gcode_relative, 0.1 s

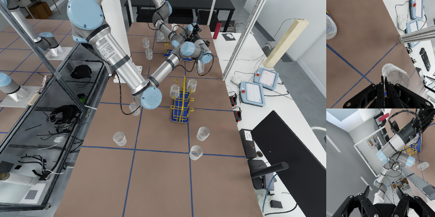R 545 -76 507, -30 95 5, -49 -11 -86, 88. L 682 12 173, 27 -32 -91, 70 -59 41, 6. Camera 403 -1122 1004, -2 57 -82, 100 5 1

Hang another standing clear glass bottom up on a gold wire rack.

T1 G91 G1 X0.0 Y0.0 Z0.0 A0.0 B0.0 C0.0 S87.7
T2 G91 G1 X-9.7 Y-3.2 Z23.7 A-4.1 B-3.2 C-1.9 S0.1
